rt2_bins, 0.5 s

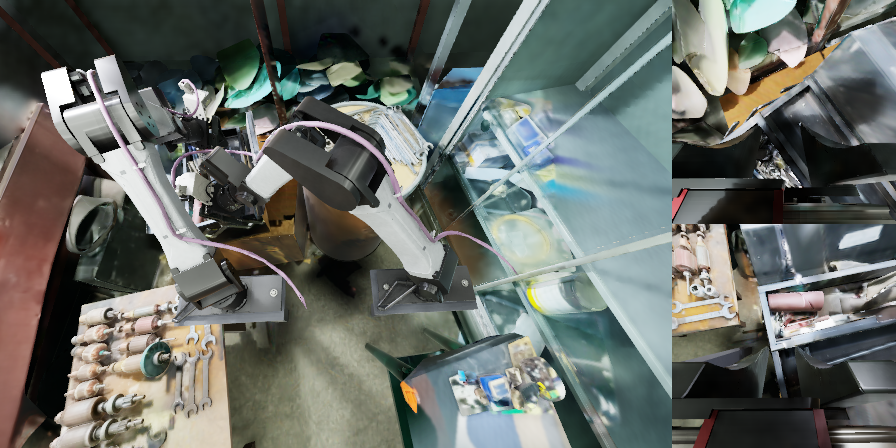R 226 287 149, 0 76 -65, 100 3 3, 42. L 515 353 135, 72 -31 -62, -38 -92 2, 61. Camera -81 3 753, 41 -4 -91, -5 -100 2

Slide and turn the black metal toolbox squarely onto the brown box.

0 138 133 128 132 127 114 137 136 121 126 128 128 116 80
